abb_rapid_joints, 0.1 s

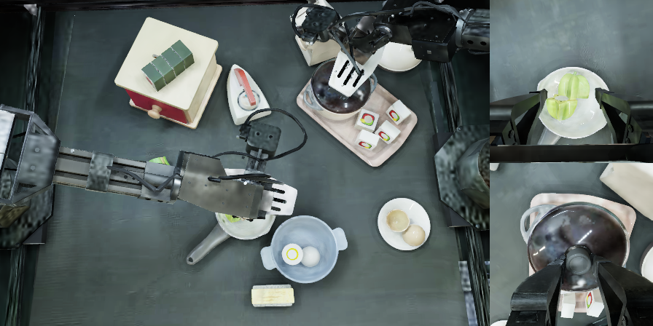R joints -35 0 32 0 51 0, 187 -193 81, 6 9 -99, 82 -57 0, 25. L joints -8 29 -6 15 67 -89, -20 -3 59, 25 -4 -97, -26 -96 -3, 62. Camera -157 12 819, 25 -1 -97, -4 -100 1
T_ROB_R: MoveAbsJ [-35.0,-0.3,32.1,0.5,51.0,0.4], vmax, fine, tool0;
T_ROB_R: g_MoveTo 25.2;
T_ROB_L: MoveAbsJ [-8.0,28.9,-5.9,15.4,67.2,-89.2], vmax, fine, tool0;
T_ROB_L: g_MoveTo 61.7;

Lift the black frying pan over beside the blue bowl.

T_ROB_R: g_MoveTo 18.5;
T_ROB_L: MoveAbsJ [-8.3,27.9,-6.5,15.5,67.6,-88.9], vmax, fine, tool0;
T_ROB_L: g_MoveTo 62.0;
